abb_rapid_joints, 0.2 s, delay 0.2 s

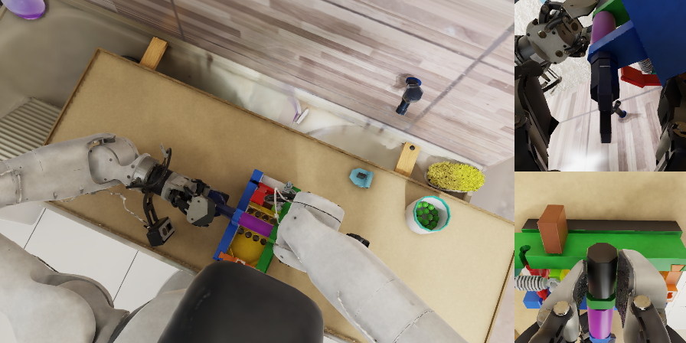R joints -107 79 141 -116 -136 22 -57, 269 -39 135, 0 1 -100, -100 -1 0, 22. L joints 159 11 -134 -118 137 54 26, 272 122 126, -1 -100 1, 50 -1 -87, 83. Camera 189 1 1060, 19 8 -98, 40 -91 0
T_ROB_R: MoveAbsJ [-107.1,79.0,140.9,-115.6,-136.0,21.9,-57.1], vmax, fine, tool0;
T_ROB_R: g_MoveTo 22.0;
T_ROB_L: MoveAbsJ [159.5,10.5,-133.5,-117.6,137.5,53.7,25.5], vmax, fine, tool0;
T_ROB_L: g_MoveTo 83.5;

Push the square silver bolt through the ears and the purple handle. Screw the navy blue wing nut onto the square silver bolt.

T_ROB_R: MoveAbsJ [-107.1,79.0,140.9,-115.6,-136.0,21.9,-57.2], vmax, fine, tool0;
T_ROB_R: g_MoveTo 17.4;
T_ROB_L: MoveAbsJ [159.6,7.5,-133.3,-119.9,139.5,50.9,23.0], vmax, fine, tool0;
T_ROB_L: g_MoveTo 85.2;
